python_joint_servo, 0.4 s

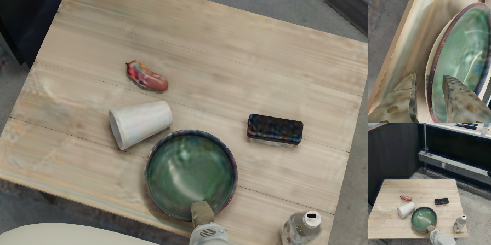R joints -49 63 86 132 -118 47 -11, 388 -23 25, 62 32 -72, 63 34 70, 35. Camera 128 -57 1289, 34 9 -94, 26 -96 0
arm.servo_j([-0.857, 1.094, 1.492, 2.298, -2.060, 0.812, -0.198])
arm.gripper.move(0.035)

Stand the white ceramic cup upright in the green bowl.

arm.servo_j([-0.893, 1.032, 1.524, 2.328, -2.001, 0.780, -0.191])
arm.gripper.move(0.042)
